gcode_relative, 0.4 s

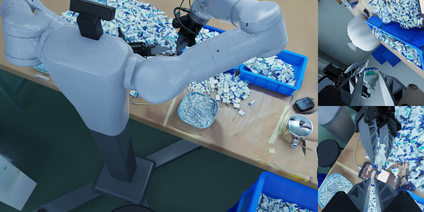R 304 -161 190, -31 32 -89, 89 43 -15, 4. L 300 -120 187, 45 -89 -2, 60 31 -74, 24. Camera -440 -345 1225, 43 15 -89, 33 -95 0

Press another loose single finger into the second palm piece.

T1 G91 G1 X-0.6 Y4.3 Z1.1 A0.2 B0.0 C-0.1 S0.0
T2 G91 G1 X-0.1 Y0.1 Z-0.3 A0.0 B0.0 C0.0 S0.0
